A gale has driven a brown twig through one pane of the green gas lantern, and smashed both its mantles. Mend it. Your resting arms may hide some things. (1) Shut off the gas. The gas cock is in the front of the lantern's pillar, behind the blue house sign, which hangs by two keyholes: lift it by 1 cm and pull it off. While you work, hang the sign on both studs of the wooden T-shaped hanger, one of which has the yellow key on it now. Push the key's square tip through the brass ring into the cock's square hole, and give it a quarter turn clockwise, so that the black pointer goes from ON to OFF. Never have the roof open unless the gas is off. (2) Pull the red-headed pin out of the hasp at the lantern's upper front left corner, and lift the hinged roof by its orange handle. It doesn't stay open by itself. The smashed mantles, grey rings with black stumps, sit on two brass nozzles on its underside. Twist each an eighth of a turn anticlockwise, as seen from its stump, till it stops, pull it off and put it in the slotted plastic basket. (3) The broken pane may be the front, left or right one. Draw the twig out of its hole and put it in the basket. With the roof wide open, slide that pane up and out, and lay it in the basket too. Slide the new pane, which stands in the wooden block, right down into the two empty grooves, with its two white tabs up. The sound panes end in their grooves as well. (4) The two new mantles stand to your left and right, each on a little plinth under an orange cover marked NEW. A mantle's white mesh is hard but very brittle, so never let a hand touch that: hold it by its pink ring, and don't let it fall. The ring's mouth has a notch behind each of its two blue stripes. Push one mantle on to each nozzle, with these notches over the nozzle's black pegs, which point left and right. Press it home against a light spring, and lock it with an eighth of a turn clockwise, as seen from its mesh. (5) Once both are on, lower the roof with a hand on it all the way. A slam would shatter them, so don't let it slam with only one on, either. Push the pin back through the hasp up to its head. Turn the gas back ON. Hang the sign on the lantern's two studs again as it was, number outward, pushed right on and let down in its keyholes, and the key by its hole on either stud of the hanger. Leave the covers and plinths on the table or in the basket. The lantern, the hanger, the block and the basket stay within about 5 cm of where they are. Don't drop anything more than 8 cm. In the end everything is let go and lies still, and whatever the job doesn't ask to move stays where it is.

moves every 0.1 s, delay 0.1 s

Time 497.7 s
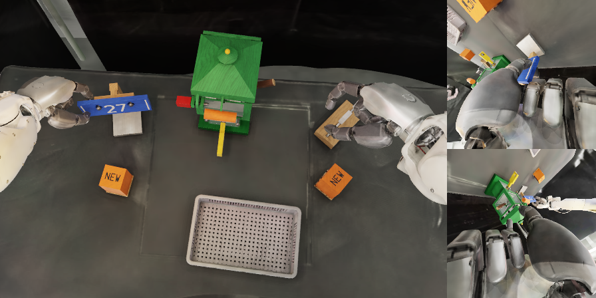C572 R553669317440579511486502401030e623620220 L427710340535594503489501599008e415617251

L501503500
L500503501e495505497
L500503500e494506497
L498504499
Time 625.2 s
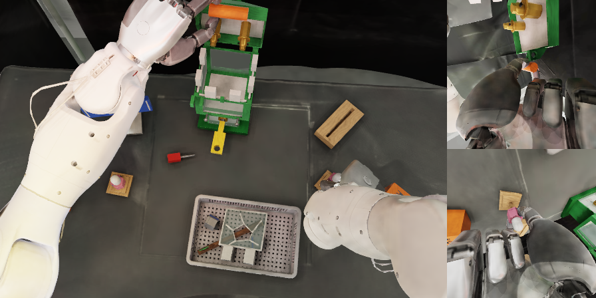C572 R567723300490598516407496464025e563601255 L500642356572540557509414550017e425652250

hold
R497501498499502503490e504500500
R490504494498508511490e516501499
R480505491498517520490e531503497
R470502492497524529490e544506494
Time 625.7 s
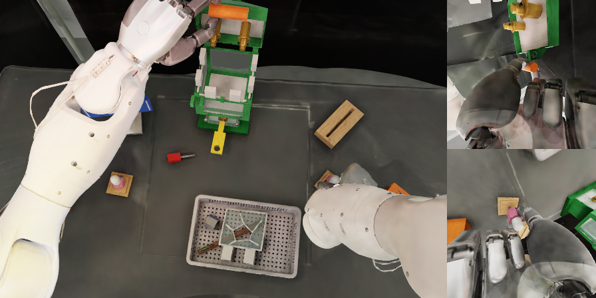C572 R563724298480597515405485473025e568602254 L500642356572540557509414550017e425652250

R463495498497528536490e553508489
R462482507499530540490e557511483
R466468517500532541490e558513477
R475457525501532540490e554515473
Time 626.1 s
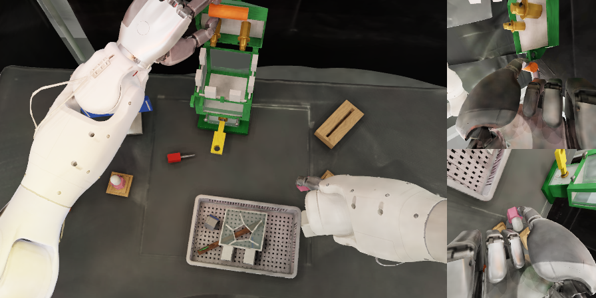C572 R547719298441576528424436512025e589605249 L500642356572540557509414550017e425652250

R488451530503530537490e548515470
R499451529504526532490e539514471
R505459524504519524490e528511476
R506475515503511514490e516507485
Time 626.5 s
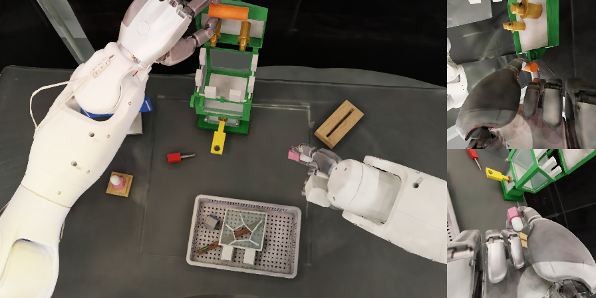C572 R541699310429539558474408531025e607611239 L500642356572540557509414550017e425652250

R504491506501505505490e506503494
R501498501
hold
hold
